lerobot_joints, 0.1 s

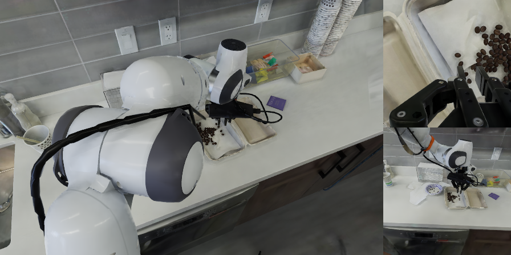R joints -7 27 -22 -103 13 129 -28, 583 -299 261, 1 -2 -100, 13 99 -2, 21. Camera 23 -131 998, 59 -5 -80, -9 -100 0
{"j1.pos": -7.2, "j2.pos": 27.4, "j3.pos": -22.1, "j4.pos": -102.6, "j5.pos": 12.9, "j6.pos": 129.3, "j7.pos": -28.0, "grip.pos": 24}

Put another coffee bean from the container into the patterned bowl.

{"j1.pos": -9.0, "j2.pos": 28.6, "j3.pos": -21.6, "j4.pos": -100.1, "j5.pos": 13.6, "j6.pos": 126.6, "j7.pos": -30.7, "grip.pos": 24}
